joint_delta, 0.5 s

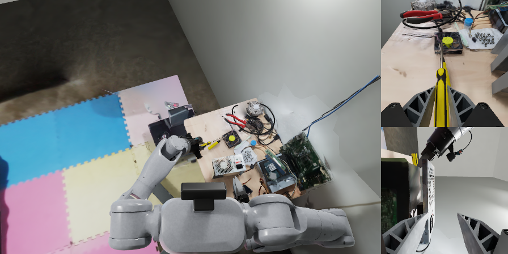R joints -101 -26 3 -108 -20 44 -85, 185 -181 177, 97 23 0, 0 0 100, 39. L joints 82 -73 -56 -90 8 34 -40, 386 -53 75, 30 -65 -70, -91 -42 0, 17. Camera -20 43 1268, 40 -2 -92, -2 -100 2

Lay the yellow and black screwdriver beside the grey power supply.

R500500500500500500500501 L410516587593508379383483
